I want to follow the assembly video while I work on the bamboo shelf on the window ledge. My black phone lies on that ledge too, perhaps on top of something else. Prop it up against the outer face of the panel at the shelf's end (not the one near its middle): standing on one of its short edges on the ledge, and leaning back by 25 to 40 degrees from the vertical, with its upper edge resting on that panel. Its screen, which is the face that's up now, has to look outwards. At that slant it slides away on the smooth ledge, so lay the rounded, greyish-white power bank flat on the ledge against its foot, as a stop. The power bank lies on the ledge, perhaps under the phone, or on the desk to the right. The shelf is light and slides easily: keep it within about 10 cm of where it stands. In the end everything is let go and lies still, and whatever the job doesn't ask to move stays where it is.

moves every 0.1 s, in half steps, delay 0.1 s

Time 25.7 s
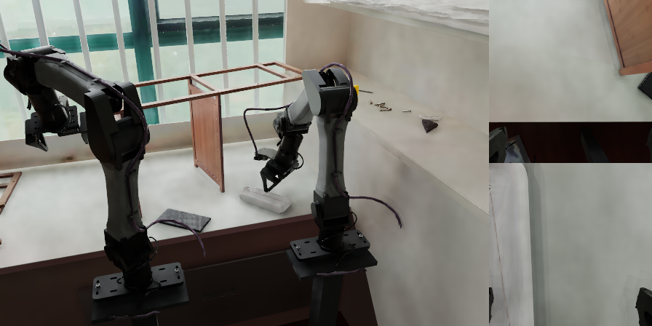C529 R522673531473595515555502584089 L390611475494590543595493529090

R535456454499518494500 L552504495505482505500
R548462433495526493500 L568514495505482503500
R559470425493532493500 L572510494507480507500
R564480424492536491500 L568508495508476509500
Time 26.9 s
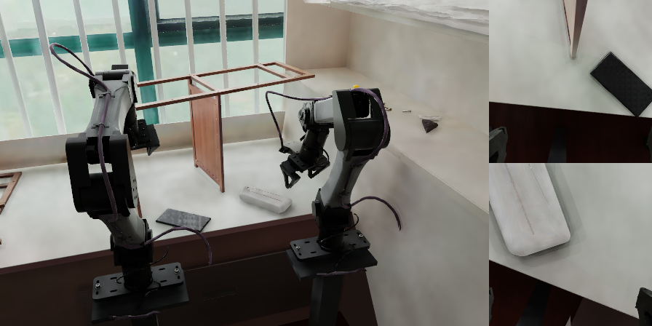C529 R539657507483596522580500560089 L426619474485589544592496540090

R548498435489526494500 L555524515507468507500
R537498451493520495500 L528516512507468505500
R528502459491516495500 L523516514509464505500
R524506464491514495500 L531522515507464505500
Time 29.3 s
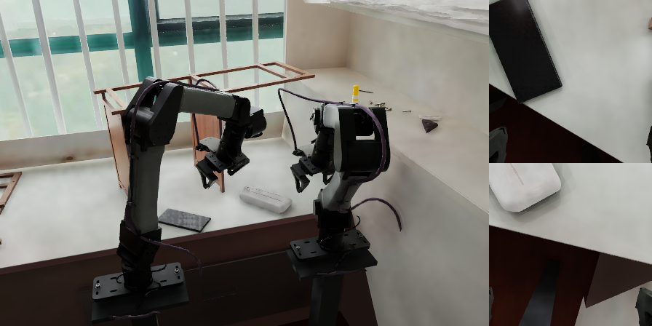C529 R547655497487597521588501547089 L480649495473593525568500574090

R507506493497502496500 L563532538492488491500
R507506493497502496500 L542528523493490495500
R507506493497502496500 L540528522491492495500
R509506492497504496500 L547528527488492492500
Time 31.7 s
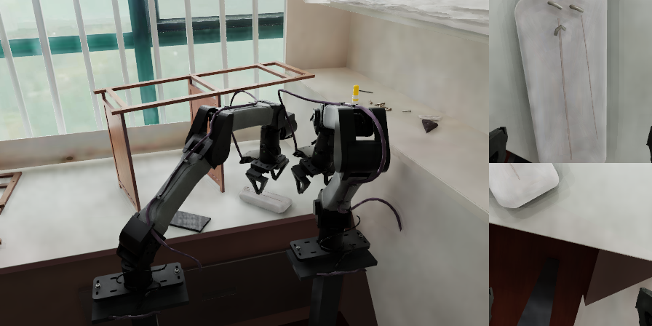C529 R547656496489597521588500547089 L516668519497600506558497582090

R504502497 L483510493493496507500
R504502497 L483510493493496507500
R502502498 L483510493493496507500
L483510493495496507500
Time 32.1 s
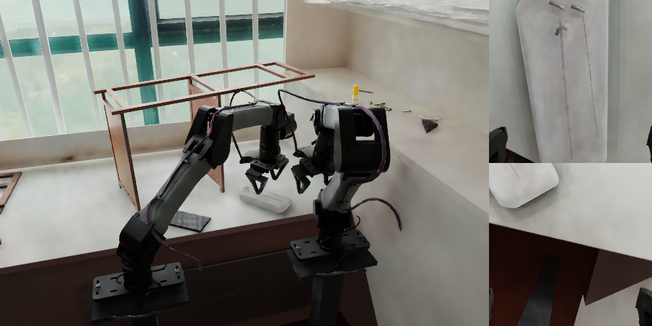C529 R548656496489597521588500547089 L516668518498600505558497582090

R502502498 L483510493495496509500
R504502497 L483512493495496509500
R504502497 L483510493495498509500
L483510493495498509500
L483512493495498509500
L483512493495498509500
L483510493495498509500
L483510493495498509500
L483510493495498509500
L483510493495498509500
L483510495495498509500
L485510494495498507500
L488510498497498507500
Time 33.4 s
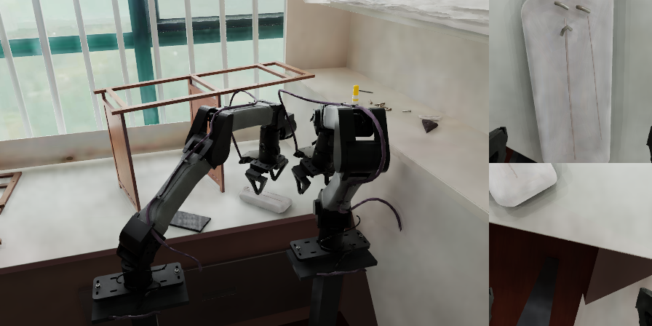C529 R548656496489597520589500546089 L515668518497600504558499582090

L490506500
L490504500
L490504502
L490504502
L490504502
L490510504499494504500
L493514505499490504500
L491528506499490504500
L491538506499494504500
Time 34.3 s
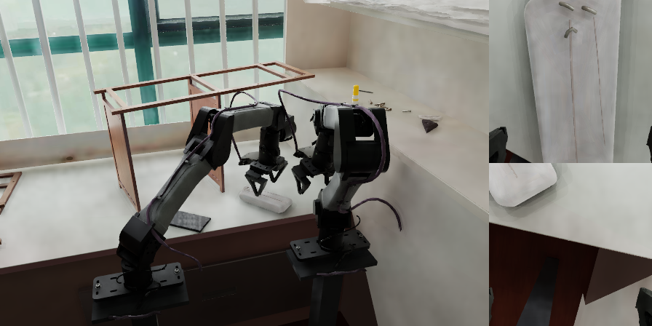C529 R548656496489597520589500546089 L515670518496600503556500583090

L490530504
L492534503
L493536505
L493538505
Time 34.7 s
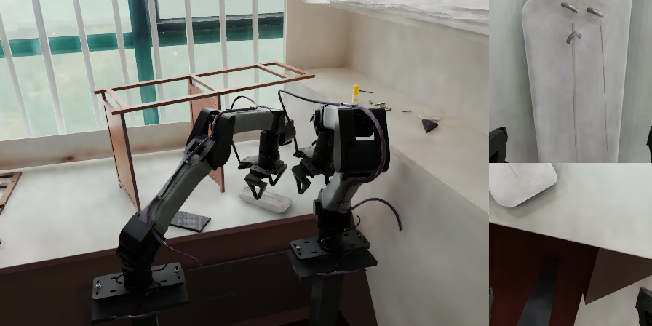C529 R548656496489597520589500546089 L514673518495600502555501583090

L493534505
L493532505
L493532505
L493532505
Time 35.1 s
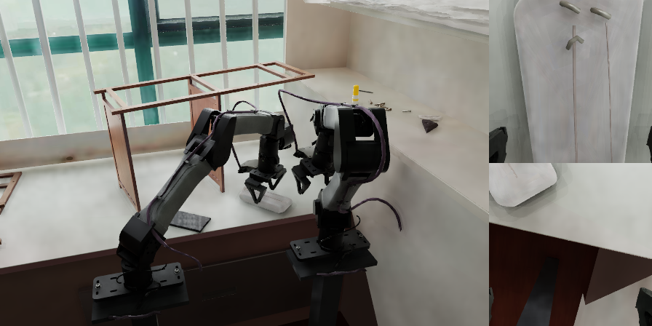C529 R548656496489597520589500546089 L514677518495600502555501583090

L493532505
L492526503
L492520501
L492516501
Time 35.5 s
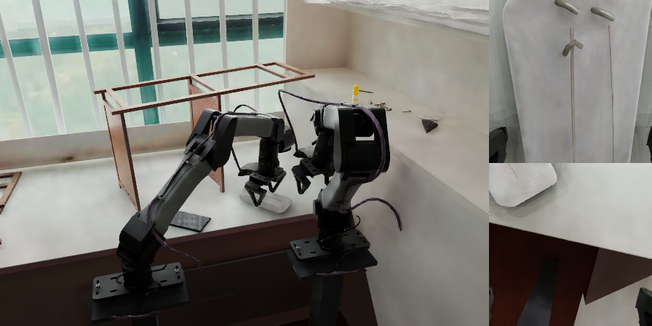C529 R548656496489597520589500546089 L514679518495600502555501583090

L492514501
L492514501
L492514499
L492514499
L492512499
L490512500
L490512500
L490512500
L492512499
L492512499
L492510501
L492510501
L492512501
L492510501
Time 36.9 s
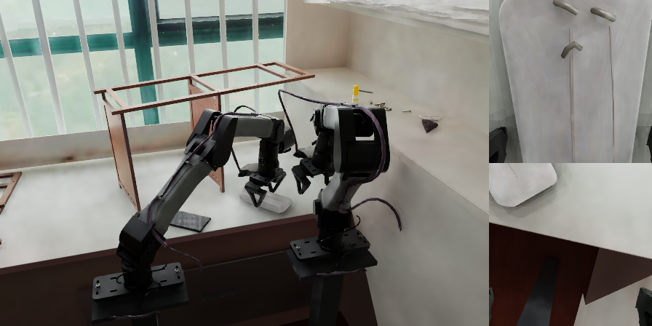C529 R548656496489597520589500546089 L514680518495600502555501584090

L492508501
L492508501
L492510501
L494508501
L494508501
L494508501
L494508501
L494508501
L494506501
L494504501
L494504501
L494504501500498502460
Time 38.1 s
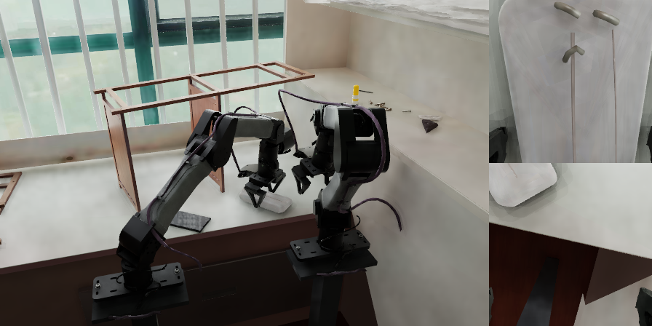C529 R548656496489597520589500546089 L514680518495600502555501584090

L496504501500498502460
L496504501500498502460
L494504501500498502460
L496504501500498502460
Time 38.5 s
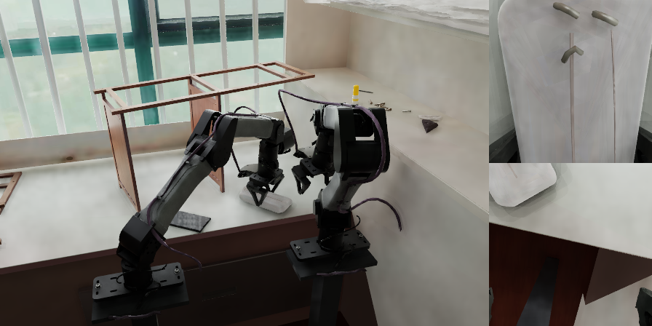C529 R548656496489597520589500546089 L514680518495600502555501584068

L496504501500498502460
L496504501
L494504501
L496504501
L496506499
L494504501
L496504501
L496504501
L496504501
L496504499
L494504501
L494504501
L496504501
L496504501
L496504499
L496504501
L496504501
L494504501
L496504501
L494504501
L494504501
L496504501
L496504499
L496504501
L494504501
L496504501
L494488501
L494472501
L491444497
L491416495
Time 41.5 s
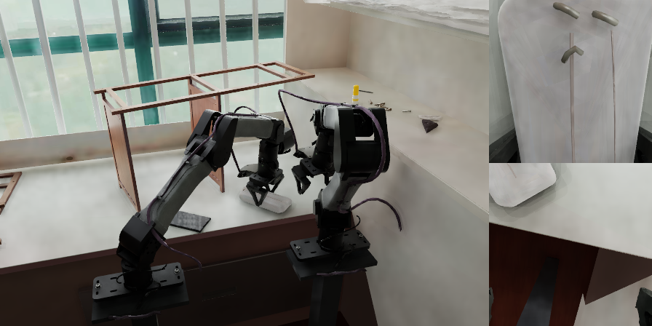C529 R548656496489597520589500546089 L514680518494600502555502584068

L472414478504502501490
L453422459
L436428446504504499490
L442420457511506494490
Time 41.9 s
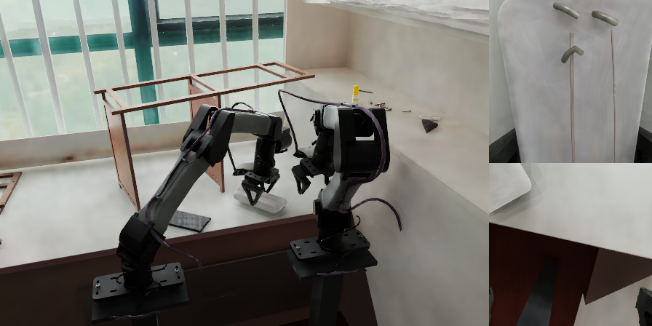C529 R548656496489597520589500546089 L507676511489599496554509584068

L453422471520508488490
L452432469520510488490
L471444485519510491490
L469450487517510491490
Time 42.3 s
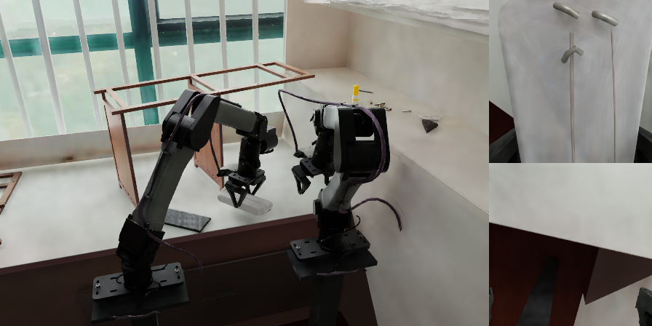C529 R548656496489597520589500546089 L497671501489599496555509583068

L463452484517510491490
L443452465515510493490
L460450478513508494490
L461452482515508493490
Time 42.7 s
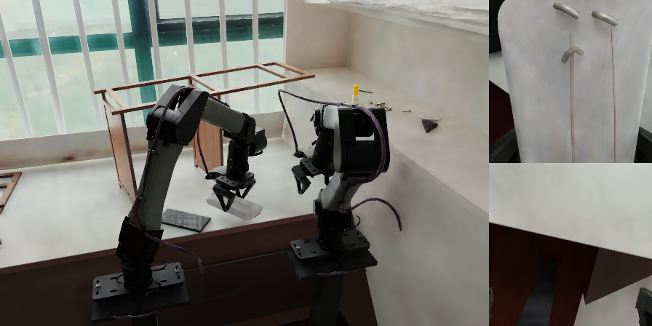C529 R548656496489597520589500546089 L488669494490599498557508582068

L456458481515508493490
L437462462512510496490
L453460475512508496490
L457462483513508496490
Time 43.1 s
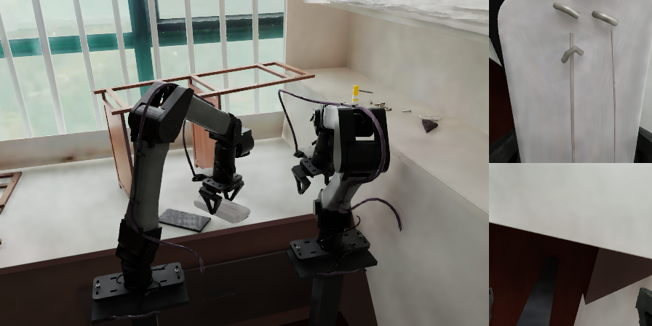C529 R548656496489597520589500546089 L480667488490600499559507581068

L452466480513510496490
L435470464512510498490
L449470476512508498490
L452470480512508498490
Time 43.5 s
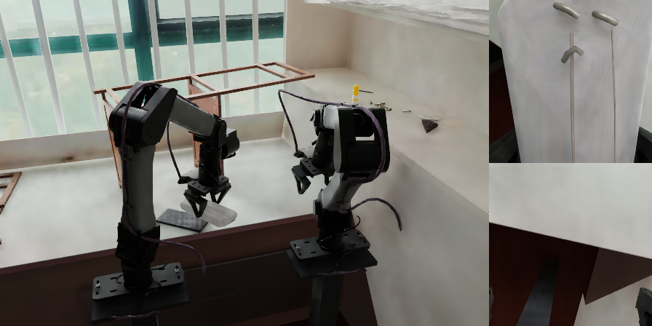C529 R548656496489597520589500546089 L471665482491600500560505580068

L448474478512510498490
L432476467510510498490
L447476476510508498490
L446476481510510500490
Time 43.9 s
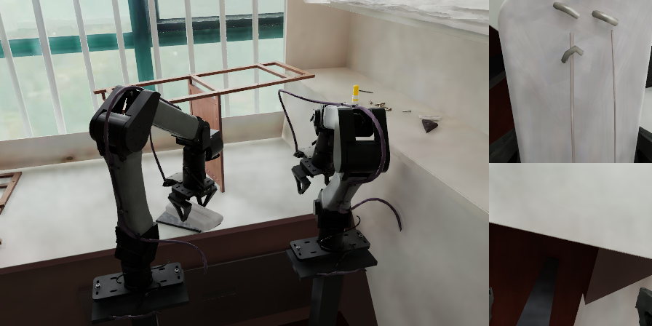C529 R548656496489597520589500546089 L461664476492600502560503580068

L441480477508512501490
L426484468508512501490
L443482477508510501490
L444484479507514503490
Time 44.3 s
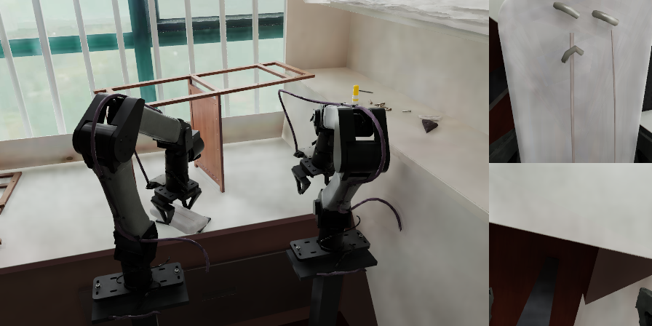C529 R548656496489597520589500546089 L451663472492600504560502580068

L436486482507514503490
L421490475506514501490
L442488481506514501490
L445488489504518501490
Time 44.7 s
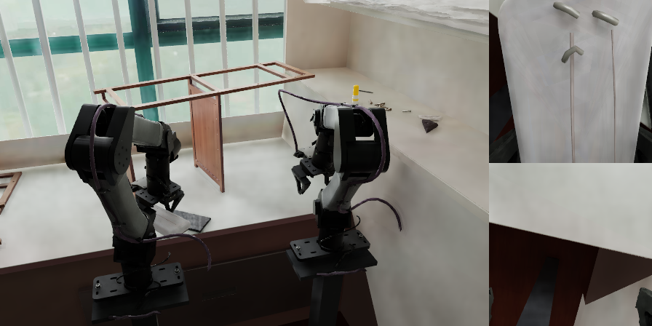C529 R548656496489597520589500546089 L440663468491600505560501580068

L440490494504520501490
L420494493506518501490
L443492497506518501490
L447492511508524501490
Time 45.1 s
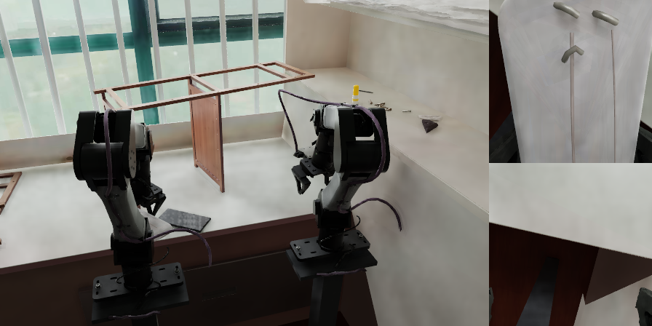C529 R548656496489597520589500546089 L428663464491600502560503580068

L442492520508526501490
L421494525510522500490
L440490528511522502490
L441484546514526502490
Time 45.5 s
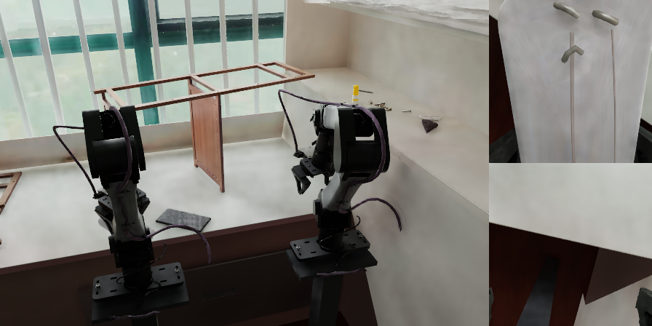C529 R548656496489597520589500546089 L418665462493600499563505578068

L433482562517526503490
L416484569517522503490
L433482560517520505490
L438482567517522505490
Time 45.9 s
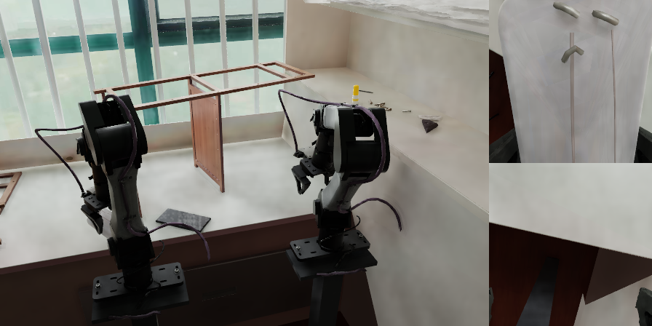C529 R548656496489597520589500546089 L409666466495600500568503574068

L435482574515522506490
L426486581513522504490
L438482569513518506490
L446480576515520506490
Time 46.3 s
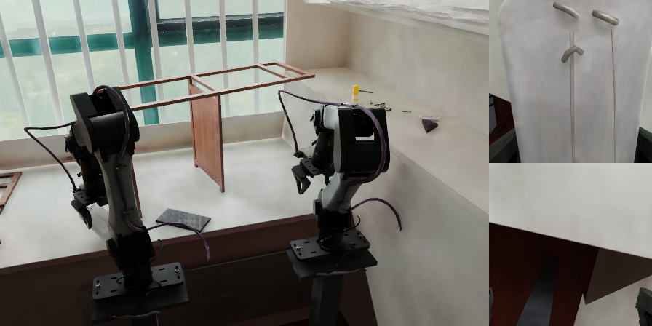C529 R548656496489597520589500546089 L400668473497600500573502569068

L449482582513520504490
L442486593511520502490
L455484572511516502490
L466482575511518502490
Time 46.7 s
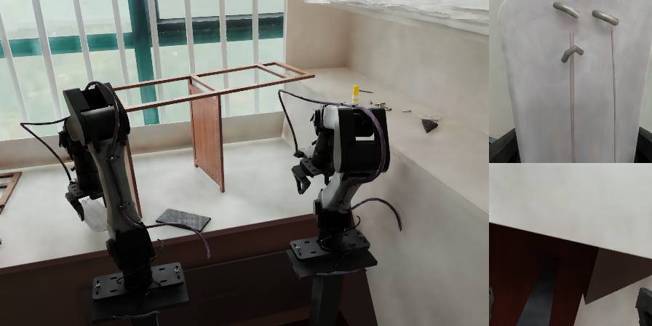C529 R548656496489597520589500546089 L392669484497600501578502563068

L471480580508518501490
L465484597508520501490
L474484577508516501490
L486488575508518501490
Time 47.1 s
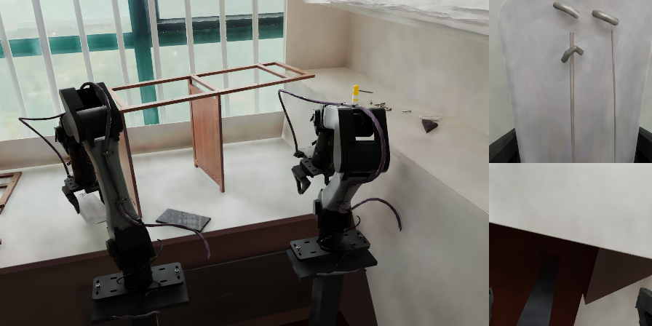C529 R548656496489597520589500546089 L386670494497600501581502559068

L493494570506518499490
L493496570506518499490
L497504555508514501490
L502506538508510501490
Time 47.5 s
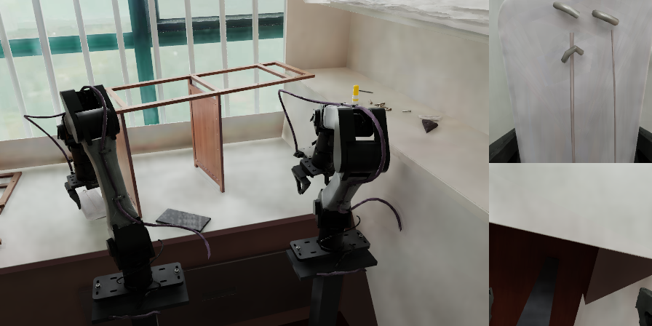C529 R548656496489597520589500546089 L384674502498600500584502554068

L501498528510508500490
L500502526511506502490
L500502526511506502490
L500506524511506502490
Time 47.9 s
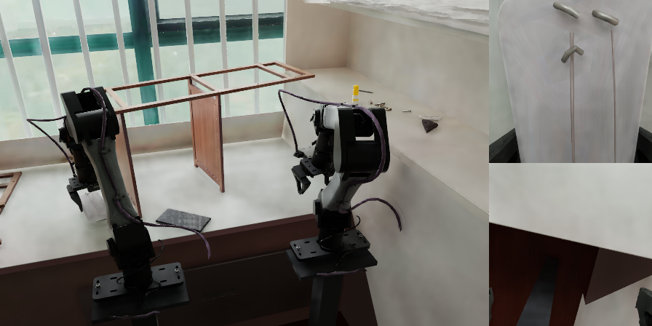C529 R548656496489597520589500546089 L384676503499600499585501553068

L503510520509506503490
L503510518508506501490
L503508520508506501490
L502506522511506502490
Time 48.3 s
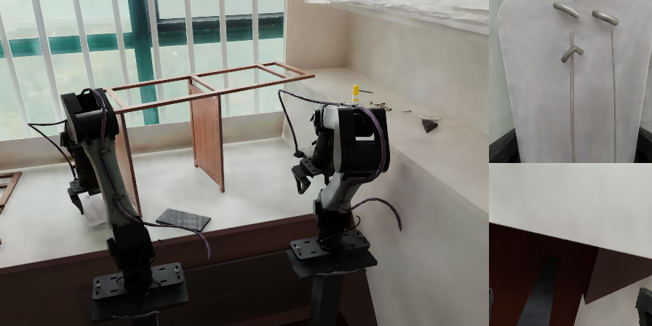C529 R548656496489597520589500546089 L384680503499600499585501553068

L502504522511506502490
L503500518508506501490
L505496515508506501490
L506496513506506501490
